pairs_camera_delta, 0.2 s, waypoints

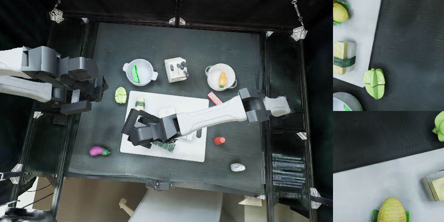R -82 87 801, -54 -2 84, 35 -91 20, 74. L -258 -91 729, 26 35 90, -96 15 22, 57. Camera 827, 1 -21 -98

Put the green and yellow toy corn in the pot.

R: position x=-1 y=+1 z=+1 rotation rx=-0.1 ry=-0.3 rz=-0.5 grip=-1 | L: rotation rx=-0.1 ry=+0.0 rz=+0.1 grip=-1
